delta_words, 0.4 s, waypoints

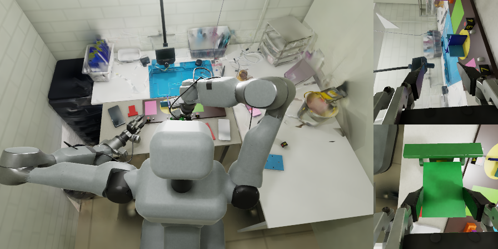R 1 990 587, -6 99 13, -34 -14 93, 60. L -222 1007 619, 57 11 82, 1 99 -14, 51. Camera 1140, 1 87 50, 100 -1 0

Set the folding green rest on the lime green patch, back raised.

R right 4 up 15 near 1 tipaway 11 ccw 24 tipright 2 close 41 L right 25 up 9 tipnear 10 cw 1 tipleft 4 close 1
